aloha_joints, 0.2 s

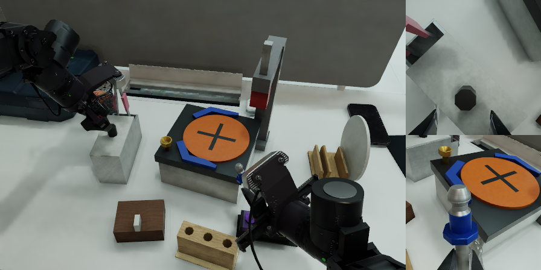R joints 29 71 31 19 -16 -16, 315 -84 145, 65 66 -37, 75 -65 14, 8. L joints -2 104 95 -57 15 34, 433 248 147, 33 -26 -91, -62 -79 0, 42. Camera -26 -71 606, 70 15 -70, 20 -98 0
[-0.030, 1.823, 1.654, -0.996, 0.259, 0.597, 0.48, 0.505, 1.235, 0.535, 0.334, -0.271, -0.277, 0.10]

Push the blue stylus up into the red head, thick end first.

[-0.030, 1.823, 1.654, -0.996, 0.259, 0.597, 0.49, 0.480, 1.289, 0.532, 0.461, -0.288, -0.254, 0.00]
